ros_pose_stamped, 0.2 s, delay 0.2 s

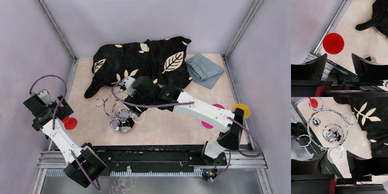R 202 60 264, 36 60 -71, 86 -51 0, 67. L 189 454 191, 60 32 -74, 54 -83 8, 88. Camera -155 -8 959, 50 3 -87, 0 -100 -3
right_pose: {position: {x: 0.2022, y: 0.0599, z: 0.2638}, orientation: {x: -0.804, y: -0.459, z: -0.329, w: 0.188}}
right_gripper: {position: 0.0665}
left_pose: {position: {x: 0.1894, y: 0.4539, z: 0.1915}, orientation: {x: -0.889, y: -0.279, z: -0.357, w: 0.067}}
left_gripper: {position: 0.0881}

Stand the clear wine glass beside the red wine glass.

right_pose: {position: {x: 0.1908, y: 0.0436, z: 0.2741}, orientation: {x: -0.805, y: -0.461, z: -0.323, w: 0.187}}
right_gripper: {position: 0.0493}
left_pose: {position: {x: 0.2348, y: 0.3930, z: 0.2434}, orientation: {x: -0.854, y: -0.287, z: -0.426, w: -0.079}}
left_gripper: {position: 0.0890}
